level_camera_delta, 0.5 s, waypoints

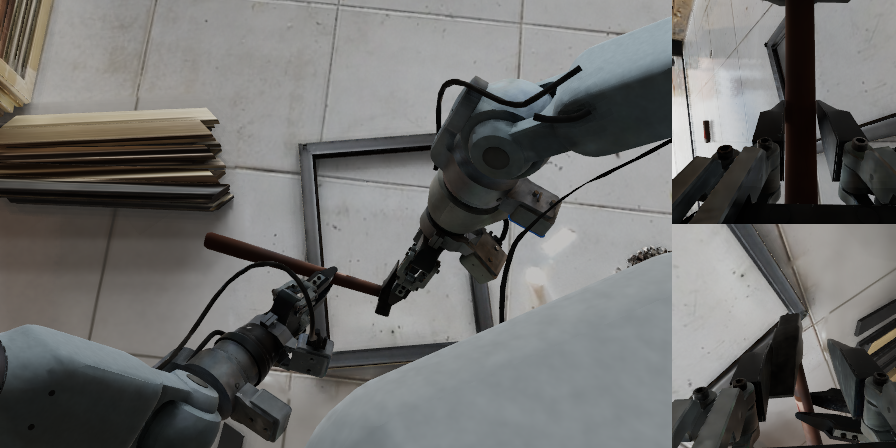R 79 1018 228, -32 88 -34, -39 -46 -80, 38. L -8 1044 247, 55 53 65, -19 83 -52, 20. Camera 1204, 0 96 29, 100 0 0

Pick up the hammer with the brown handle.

R482492511497500508501 L516500494505510496480
